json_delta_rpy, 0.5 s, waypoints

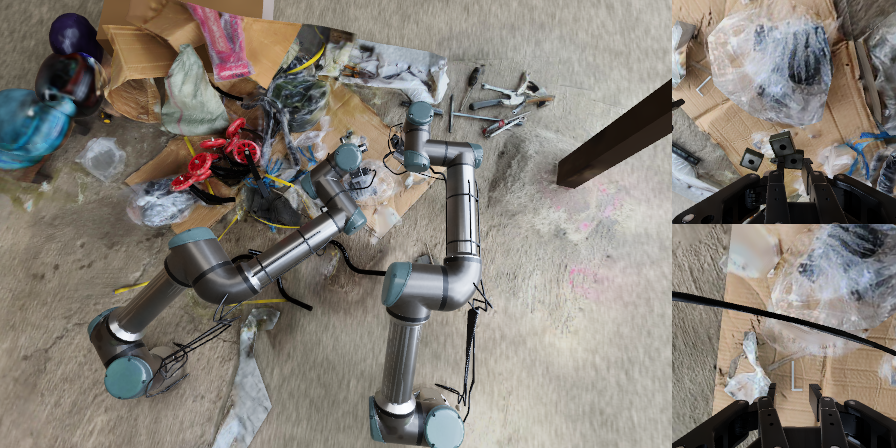R 857 -280 99, 4 -3 -100, 46 89 -1, 41. L 816 -71 150, 47 5 -88, -44 88 -18, 23. Camera 228 -118 1344, 26 4 -96, 14 -99 0

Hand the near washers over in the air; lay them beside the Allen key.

{"right": {"position": {"x": 0.0, "y": -0.3, "z": -0.1}, "rotation": {"roll": 0.1, "pitch": 0.0, "yaw": 0.0}}, "left": {"position": {"x": -21.7, "y": -29.0, "z": 31.7}, "rotation": {"roll": 0.1, "pitch": -8.7, "yaw": -4.4}, "grip": 0.00}}
